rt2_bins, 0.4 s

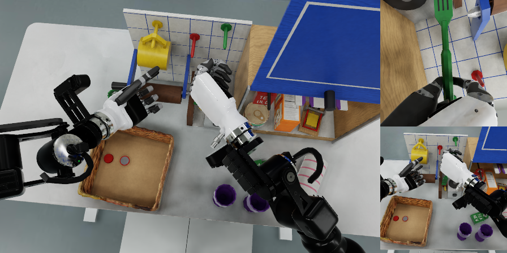R 497 -19 203, 91 -8 -41, 19 96 22, 4, tips -3 153 189, -4 161 211, -19 118 166, -41 124 160, -62 131 156. L 477 109 208, 78 -57 26, 41 14 -90, 70, tips 12 103 204, 11 189 212, 27 115 170, 49 119 164, 70 124 158. Camera 176 0 757, 32 3 -95, 13 -99 1

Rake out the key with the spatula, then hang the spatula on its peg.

0 128 128 128 128 128 128 255 128 128 128 128 128 128 128 128 128 128 128 128 128 128 128 128 128 128 128 128 128 53 128 128 128 128 128 128 128 128 128 128 128 128 128 128 128
